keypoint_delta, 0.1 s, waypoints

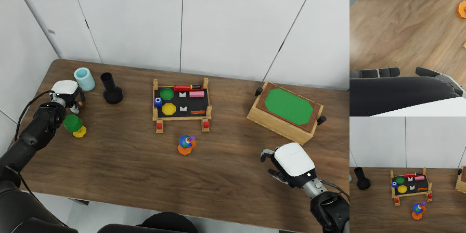R 302 749 232, -35 93 7, -51 -26 82, 27, tips -55 130 170, -52 174 165, -39 119 98, -57 126 97, -77 128 95. L -379 828 510, 26 97 -3, 13 -1 99, 42, tips 59 121 172, 54 185 164, 41 124 102, 57 127 101, 77 129 98. Camera 846, 0 88 48, 100 0 0

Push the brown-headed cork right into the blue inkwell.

R501500500500501496496499504t500500500i500499500 L502502500494501457505500541t496514497i497489498
